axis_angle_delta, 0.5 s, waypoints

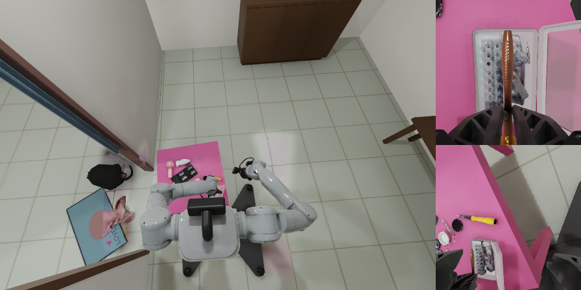R 312 -180 223, 14 35 -93, -35 -86 -37, 78. L 231 11 75, 0 -1 -100, -32 -95 1, 6. Camera 2 -47 1475, 40 0 -92, -4 -100 -2

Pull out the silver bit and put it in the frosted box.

right position: 0.0 -0.4 0.2; rotation: -0.32 -0.72 -0.62 0.1; gripper: 7.9
left position: -0.5 -0.9 -1.8; rotation: 0.96 0.27 -0.07 0.4; gripper: 0.0
